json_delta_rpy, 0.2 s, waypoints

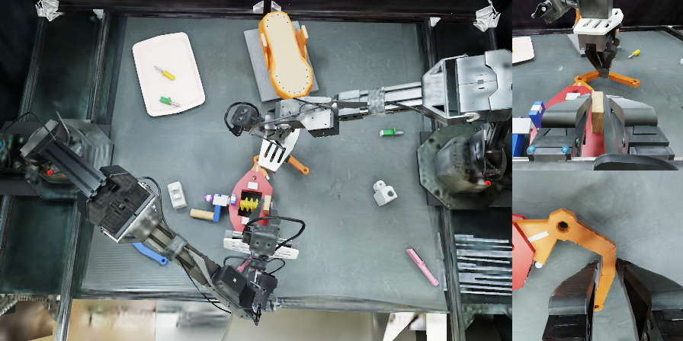R 20 -42 38, 2 -2 -100, 91 -41 3, 16. L -112 -5 86, 96 -14 -26, -14 -99 1, 14. Camera -284 22 937, 28 0 -96, 2 -100 1

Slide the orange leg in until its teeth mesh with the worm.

{"right": {"position": {"x": -11.3, "y": 1.7, "z": -1.0}, "rotation": {"roll": -0.1, "pitch": 0.1, "yaw": -0.2}}, "left": {"rotation": {"roll": 0.0, "pitch": -0.1, "yaw": 0.2}, "grip": 0.00}}
